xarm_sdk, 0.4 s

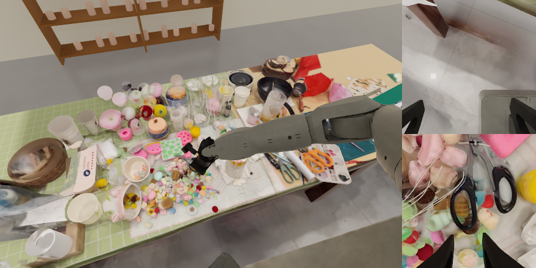R 486 -271 52, 21 4 -98, 21 -98 0, 29. L 327 330 21, 43 0 -90, 0 -100 0, 89. Base. Head -40 54. Camera 182 5 861, 44 -40 -80, -65 -76 2
right.set_servo_cartesian([486.3, -271.4, 52.5, -180.0, -12.1, 12.2])
right.set_gripper_position(274)
left.set_servo_cartesian([327.2, 329.8, 20.9, -180.0, -25.2, -0.1])
left.set_gripper_position(840)
base.move(0.0, 0.0, 0.0)
head.move(-39.9, 53.6)

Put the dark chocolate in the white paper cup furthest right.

right.set_servo_cartesian([492.4, -273.0, 51.4, -179.9, -13.3, 12.1])
right.set_gripper_position(283)
left.set_servo_cartesian([327.2, 329.7, 20.9, -180.1, -25.1, -0.1])
